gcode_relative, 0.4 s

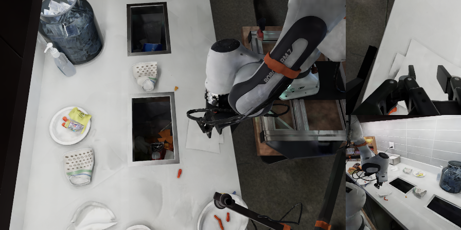R 287 247 76, -4 38 -92, 93 35 10, 37. Camera 431 499 904, 0 -36 -93, -100 0 0

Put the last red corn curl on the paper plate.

G91 G1 X0.4 Y-54.6 Z-3.1 A-6.6 B-1.1 C5.7 S36.5
